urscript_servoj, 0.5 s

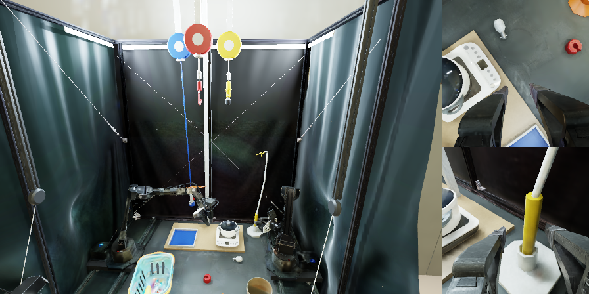R joints -106 18 71 -61 -84 2, 298 -348 111, 69 72 -10, 72 -69 -1, 47. L joints 21 14 -7 -30 61 61, 104 -36 218, -27 -50 -82, -86 51 -3, 26. Camera -999 -168 1026, 96 6 -28, 6 -100 1
servoj([-1.8535, 0.3157, 1.2411, -1.0717, -1.4734, 0.0304]) # right
rq_move(56) # right
servoj([0.3732, 0.2370, -0.1273, -0.5236, 1.0683, 1.0660]) # left
rq_move(147) # left

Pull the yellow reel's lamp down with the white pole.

servoj([-1.7723, 0.3248, 1.2054, -0.9935, -1.4608, 0.0487]) # right
rq_move(52) # right
rq_move(144) # left
